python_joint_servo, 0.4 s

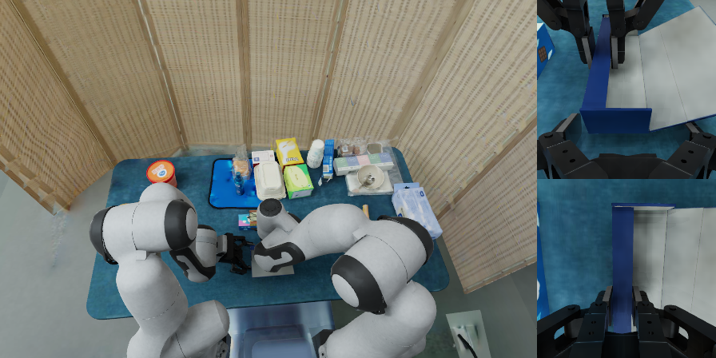R joints 16 10 21 -147 -10 155 84, 350 25 63, 0 -2 -100, -99 -11 0, 17. L joints 26 20 -24 -157 -89 131 129, 318 87 25, 9 -84 -53, -99 -11 0, 85. Camera -84 47 1225, 54 -1 -84, 3 -100 3
right.servo_j([0.284, 0.167, 0.359, -2.572, -0.172, 2.712, 1.467])
right.gripper.move(0.017)
left.servo_j([0.459, 0.357, -0.421, -2.735, -1.553, 2.278, 2.259])
left.gripper.move(0.085)

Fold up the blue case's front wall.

right.servo_j([0.303, 0.235, 0.335, -2.579, -0.215, 2.792, 1.505])
right.gripper.move(0.000)
